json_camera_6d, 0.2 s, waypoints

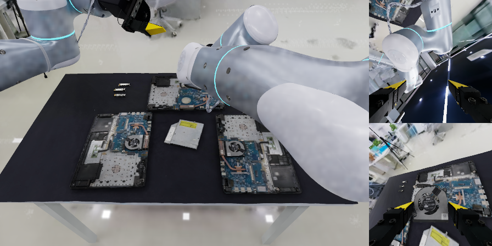R 38 -161 844, -40 20 89, 91 20 36, 70. L -38 -249 472, 86 36 -36, 39 -92 2, 84. Camera 679, -3 -67 -74
{"right": {"position": [0.038, -0.161, 0.844], "rotation": [0.112, -0.959, 0.262, 0.909, 0.205, 0.362], "gripper": 0.070}, "left": {"position": [-0.038, -0.249, 0.472], "rotation": [0.325, 0.155, 0.933, 0.395, -0.919, 0.015], "gripper": 0.084}}

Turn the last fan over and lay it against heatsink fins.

{"right": {"position": [0.027, -0.154, 0.881], "rotation": [0.072, -0.947, 0.313, 0.946, 0.165, 0.279], "gripper": 0.030}, "left": {"position": [-0.038, -0.249, 0.472], "rotation": [0.325, 0.157, 0.933, 0.396, -0.918, 0.017], "gripper": 0.085}}
